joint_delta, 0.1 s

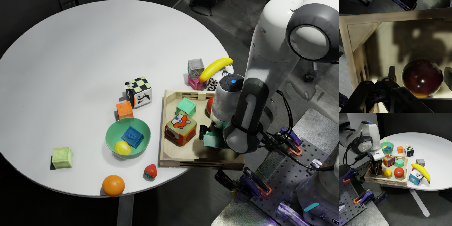R joints 4 23 0 -159 -4 182 65, 356 30 32, 0 0 -100, 83 56 0, 70. Camera 85 590 1110, 37 -42 -83, -75 -66 0

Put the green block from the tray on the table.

R499500501502500493500501
